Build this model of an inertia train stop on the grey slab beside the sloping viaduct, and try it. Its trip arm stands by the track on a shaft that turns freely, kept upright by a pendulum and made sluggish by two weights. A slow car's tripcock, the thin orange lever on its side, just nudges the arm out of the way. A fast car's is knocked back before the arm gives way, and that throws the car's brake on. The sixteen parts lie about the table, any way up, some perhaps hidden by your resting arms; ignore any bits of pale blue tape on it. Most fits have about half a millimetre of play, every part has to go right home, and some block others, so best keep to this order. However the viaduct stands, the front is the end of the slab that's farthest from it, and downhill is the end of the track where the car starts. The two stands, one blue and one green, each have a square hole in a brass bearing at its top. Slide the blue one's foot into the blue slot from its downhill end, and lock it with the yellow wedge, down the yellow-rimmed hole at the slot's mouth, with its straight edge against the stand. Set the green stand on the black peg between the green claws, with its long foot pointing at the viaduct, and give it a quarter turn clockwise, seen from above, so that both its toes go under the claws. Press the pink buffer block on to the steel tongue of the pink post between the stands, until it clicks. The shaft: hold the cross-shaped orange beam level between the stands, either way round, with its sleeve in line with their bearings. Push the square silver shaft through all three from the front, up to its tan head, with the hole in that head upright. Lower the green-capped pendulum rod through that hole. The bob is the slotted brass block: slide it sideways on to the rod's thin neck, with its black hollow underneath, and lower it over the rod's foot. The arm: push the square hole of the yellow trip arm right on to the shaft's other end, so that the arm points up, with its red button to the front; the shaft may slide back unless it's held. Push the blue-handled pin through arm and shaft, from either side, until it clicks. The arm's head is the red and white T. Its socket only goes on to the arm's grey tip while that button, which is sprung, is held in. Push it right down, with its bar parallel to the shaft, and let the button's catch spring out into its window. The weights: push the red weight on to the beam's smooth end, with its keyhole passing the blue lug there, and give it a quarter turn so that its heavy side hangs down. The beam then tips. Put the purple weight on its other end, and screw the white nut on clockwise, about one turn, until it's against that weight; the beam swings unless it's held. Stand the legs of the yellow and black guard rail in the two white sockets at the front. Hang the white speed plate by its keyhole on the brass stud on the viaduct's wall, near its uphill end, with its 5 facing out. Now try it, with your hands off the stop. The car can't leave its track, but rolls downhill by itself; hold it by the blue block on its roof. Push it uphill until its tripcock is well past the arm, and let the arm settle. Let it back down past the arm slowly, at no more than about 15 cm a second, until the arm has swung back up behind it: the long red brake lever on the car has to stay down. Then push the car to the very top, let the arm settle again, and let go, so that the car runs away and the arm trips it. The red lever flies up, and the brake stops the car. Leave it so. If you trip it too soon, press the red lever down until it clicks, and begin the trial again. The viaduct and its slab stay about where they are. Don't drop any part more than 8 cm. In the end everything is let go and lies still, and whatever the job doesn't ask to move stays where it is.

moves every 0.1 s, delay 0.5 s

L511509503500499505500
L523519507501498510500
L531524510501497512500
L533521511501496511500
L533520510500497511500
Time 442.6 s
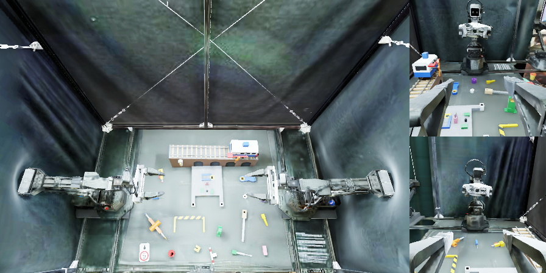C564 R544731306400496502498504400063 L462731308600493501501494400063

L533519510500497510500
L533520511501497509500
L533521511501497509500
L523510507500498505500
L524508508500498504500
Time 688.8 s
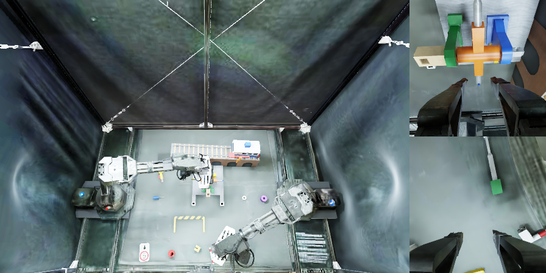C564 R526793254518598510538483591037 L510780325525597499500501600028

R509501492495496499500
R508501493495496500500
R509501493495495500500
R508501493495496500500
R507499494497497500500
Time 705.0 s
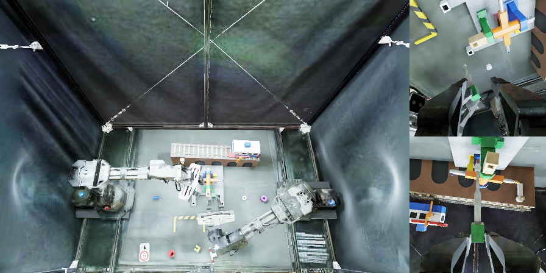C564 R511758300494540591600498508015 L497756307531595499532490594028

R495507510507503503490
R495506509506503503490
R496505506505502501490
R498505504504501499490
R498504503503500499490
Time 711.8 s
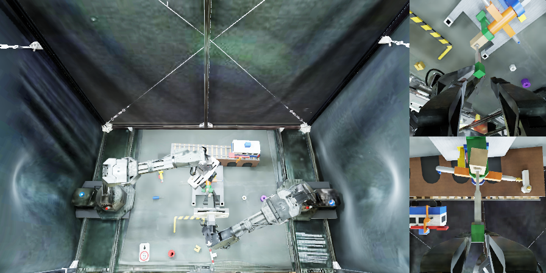C564 R508764307498526597600508500015 L503754311506599484567507574028

R499498500
hold
R499498500
hold
hold
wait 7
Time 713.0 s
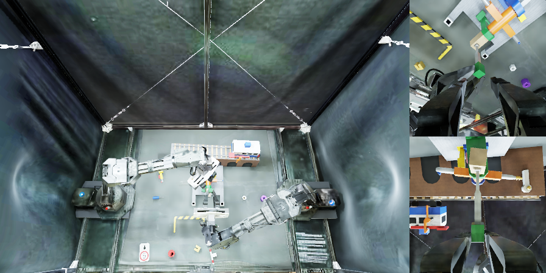C564 R508764307498526596600508499015 L503754311506599484567507574028

R501502499500500501490
R502503499500500503490
R503504499500500504490
R503506500500500504490
R504507499500499504490
R504507499500499503490
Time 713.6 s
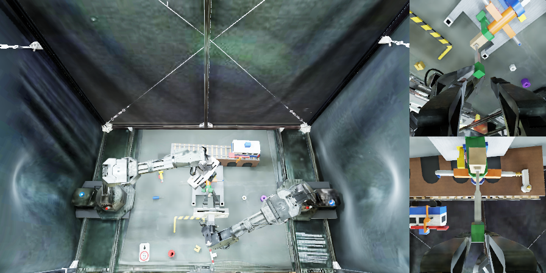C564 R508764307498526596600509499015 L503754311506599484567507574028

R503505499
R502503500
R502501500
R502501501
R502500500
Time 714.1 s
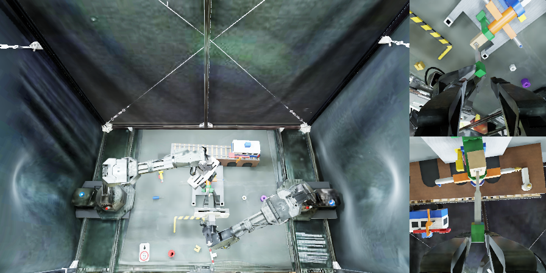C564 R508765307498525597599514499015 L503754311506599484567507574028

R502500500
R502500500
R502500500
R502500500
R502499500
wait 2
R501498500
R500498500
R501498500
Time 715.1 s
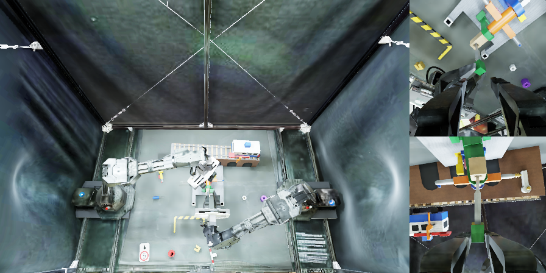C564 R509767307497526597599515499015 L503754311506599484567507574028

R501498500
R497508500500500498490
R493517499500500495490
R493516499500500495490
R494519500500500497490
R495520500
R496521500
R497515500
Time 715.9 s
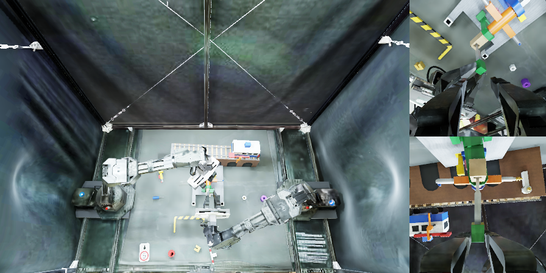C564 R508768307497526597599514500015 L503754311506599484567507574028

R497513500
R497512499
R497512500
R497512500
R498510500
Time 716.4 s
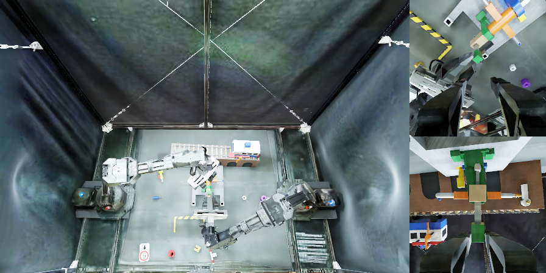C564 R507775307497526597599511500015 L503754311506599484567507574028

R498509499
R498510499
R498509499
R498507499
R498504500
